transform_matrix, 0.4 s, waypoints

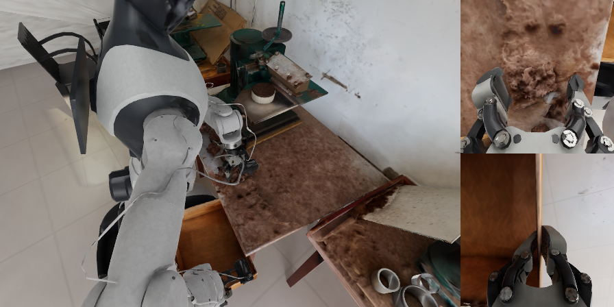R 43 -450 -74, 25 6 -97, 8 -100 -4, 4. L 226 -90 37, 7 -43 -90, -100 -9 -3, 86. Camera 22 -578 822, 20 61 -77, 95 -32 0
right matrix: 0.965 0.079 0.250 0.043 0.067 -0.996 0.056 -0.450 0.253 -0.037 -0.967 -0.074; gripper: 0.004
left matrix: 0.071 -0.995 0.066 0.226 -0.900 -0.093 -0.425 -0.090 0.429 -0.029 -0.903 0.037; gripper: 0.086

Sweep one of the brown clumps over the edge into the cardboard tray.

right matrix: 0.965 0.079 0.249 0.043 0.068 -0.996 0.056 -0.450 0.252 -0.037 -0.967 -0.074; gripper: 0.000
left matrix: 0.069 -0.996 0.053 0.224 -0.903 -0.085 -0.422 -0.089 0.425 -0.019 -0.905 0.021; gripper: 0.035
